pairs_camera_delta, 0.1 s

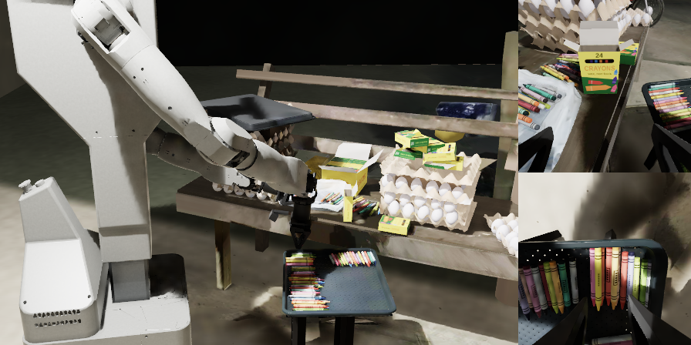R 129 233 1885, -9 96 27, 7 -26 96, 37. L 157 80 2030, 96 28 0, -10 35 -93, 89. Base. Camera 856, 0 -94 -34

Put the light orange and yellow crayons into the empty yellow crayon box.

R: position x=+0 y=+0 z=+0 rotation rx=-0.1 ry=+0.1 rz=-0.1 grip=+1 | L: rotation rx=+0.0 ry=-0.1 rz=+0.0 | base forward=+9 left=+0 turn_left=+0.0
